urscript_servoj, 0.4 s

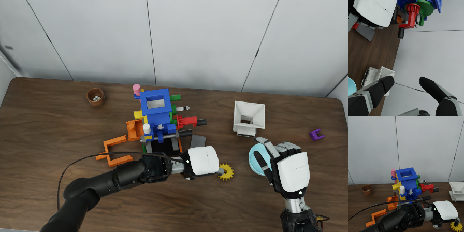R joints 2 -34 -15 -30 -36 -12 1, 383 -259 270, 73 48 -48, 43 23 88, 37, tips -6 128 181, -7 183 178, -16 123 108, -30 128 112, -51 130 118. L joints -46 9 -52 -5 48 -4 -40, 346 -144 73, -11 -9 -99, 5 -99 9, 70, tips 53 116 170, 49 206 163, 39 129 100, 54 131 101, 76 130 103. Camera 102 -56 1005, 44 4 -90, 8 -100 0
servoj([0.0330, -0.5873, -0.2640, -0.5311, -0.6257, -0.2145, 0.0197]) # right
rq_move(159) # right
set_thumb([-0.006, 0.128, 0.181]) # right
set_index([-0.007, 0.183, 0.178]) # right
set_middle([-0.016, 0.123, 0.108]) # right
set_ring([-0.030, 0.128, 0.112]) # right
set_little([-0.051, 0.130, 0.118]) # right
servoj([-0.8029, 0.1595, -0.9019, -0.0829, 0.8431, -0.0762, -0.6984]) # left
rq_move(73) # left
set_thumb([0.053, 0.116, 0.170]) # left
set_index([0.049, 0.206, 0.163]) # left
set_middle([0.039, 0.129, 0.100]) # left
set_ring([0.054, 0.131, 0.101]) # left
set_little([0.076, 0.130, 0.103]) # left

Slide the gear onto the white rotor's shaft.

servoj([0.0461, -0.6251, -0.2235, -0.5352, -0.6256, -0.1786, -0.0281]) # right
rq_move(139) # right
set_thumb([-0.005, 0.129, 0.181]) # right
set_index([-0.007, 0.182, 0.178]) # right
servoj([-0.9022, 0.0348, -0.9654, 0.0713, 0.9175, -0.0468, -0.7071]) # left
rq_move(55) # left
set_thumb([0.053, 0.117, 0.170]) # left
set_index([0.049, 0.205, 0.163]) # left
